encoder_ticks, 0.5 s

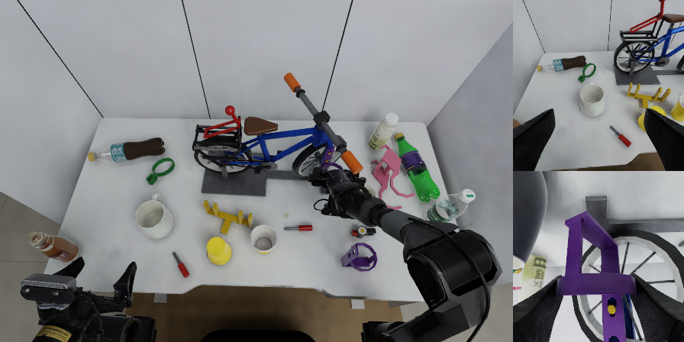R joints 24 103 -51 -90 20 -70, 416 -204 106, 71 -5 -70, 7 100 0, 72. L joints -3 1 -31 -1 61 1, 108 297 270, 87 -7 -48, -7 -100 1, 100. Camera 1 -6 850, 49 2 -87, 3 -100 -1
2326,3223,1471,1026,2275,1246,72,2011,2064,1699,2034,2744,2057,100

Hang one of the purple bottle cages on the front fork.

2320,3218,1472,1022,2267,1241,58,2011,2064,1699,2034,2744,2057,100
